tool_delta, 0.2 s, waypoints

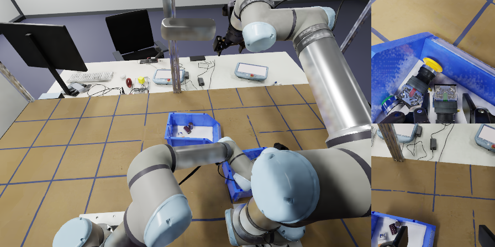R 172 369 714, -3 87 50, 99 -5 15, 87. L 405 827 411, 39 87 32, 66 -2 -75, 43. Camera 915, -3 75 66, 100 3 0

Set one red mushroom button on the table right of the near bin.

R500500500500500500501 L489502513500499501501
